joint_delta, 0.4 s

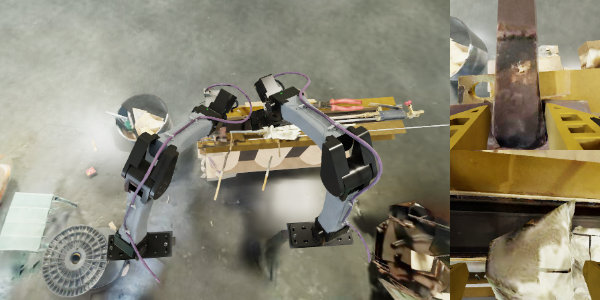R joints 22 115 85 -49 9 15, 396 -172 51, 22 -8 -97, 9 -99 10, 92. L joints -36 130 94 -29 -23 -30, 453 44 18, 54 8 -84, 0 -100 -9, 41. Camera 19 17 866, 32 -2 -95, -6 -100 0

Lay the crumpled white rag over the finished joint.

R492445579385493497501 L496513527475501498459
